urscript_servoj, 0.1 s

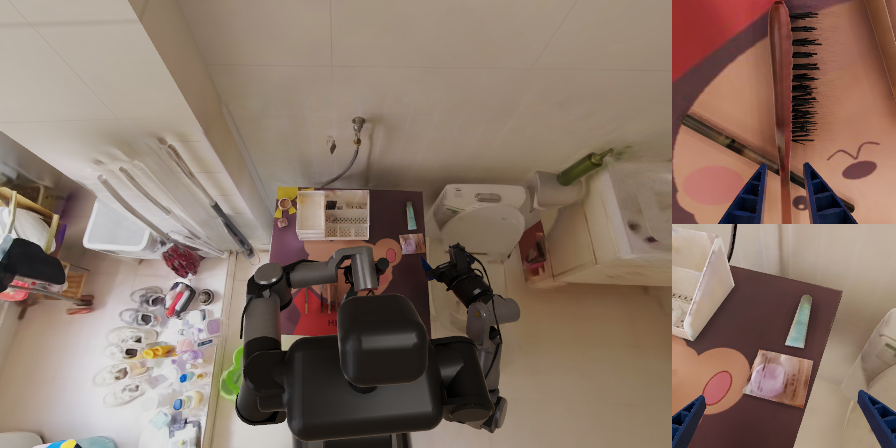R joints 17 -22 -32 -143 122 -72 72, 343 -301 166, 78 25 -57, 29 -96 -2, 101. L joints -68 17 -64 -98 57 95 -149, 301 -50 43, 5 -3 -100, 48 88 0, 24. Camera 36 49 1273, 37 -2 -93, -7 -100 -1
servoj([0.2981, -0.3824, -0.5573, -2.4956, 2.1352, -1.2515, 1.2480]) # right
rq_move(0) # right
servoj([-1.1852, 0.3033, -1.1228, -1.7092, 0.9903, 1.6569, -2.5953]) # left
rq_move(195) # left

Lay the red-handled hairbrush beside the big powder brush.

servoj([-1.1691, 0.2960, -1.1439, -1.6852, 0.9700, 1.6298, -2.5835]) # left
rq_move(194) # left
